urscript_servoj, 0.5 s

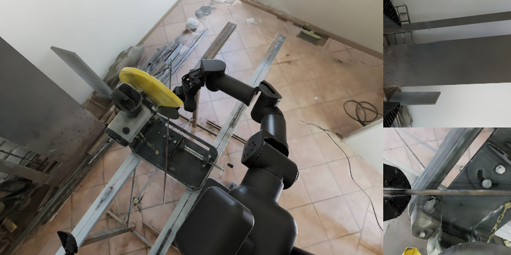R joints -20 -58 15 -77 17 -43 60, 477 -345 81, 33 51 -80, 71 43 57, 9. L joints 2 18 32 -147 21 68 -31, 482 324 292, 93 -28 -24, -29 -96 -1, 105. Camera 134 -17 1025, 19 -31 -93, -85 -53 0
servoj([-0.3417, -1.0083, 0.2539, -1.3426, 0.3014, -0.7589, 1.0540]) # right
rq_move(234) # right
servoj([0.0289, 0.3130, 0.5537, -2.5593, 0.3588, 1.1817, -0.5340]) # left
rq_move(0) # left

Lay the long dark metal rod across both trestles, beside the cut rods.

servoj([-0.3337, -1.0486, 0.2214, -1.4164, 0.2304, -0.7137, 1.1008]) # right
rq_move(255) # right
